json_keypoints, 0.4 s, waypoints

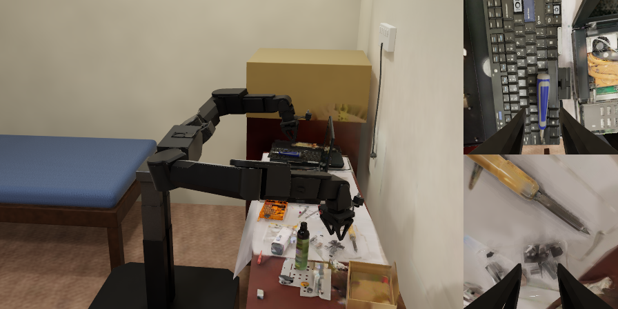R 665 -270 48, 8 6 -99, 59 -80 0, 40. L 523 441 130, 28 -1 -96, -15 -99 -4, 37. Base. Camera 502 -1644 807, -12 93 -34, 99 12 0
{"right": {"points": [654.9, -276.7, 167.5, 647.1, -245.7, 48.1, 682.4, -293.6, 48.2]}, "left": {"points": [489.2, 442.2, 245.5, 518.8, 412.7, 129.4, 527.6, 469.4, 131.5]}, "base": [0.0, 0.0, 0.000]}

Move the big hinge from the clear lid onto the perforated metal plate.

{"right": {"points": [656.2, -276.9, 158.9, 649.9, -244.4, 39.8, 684.0, -292.9, 39.5]}, "left": {"points": [489.3, 442.2, 245.4, 518.8, 412.6, 129.3, 527.6, 469.6, 131.4]}}
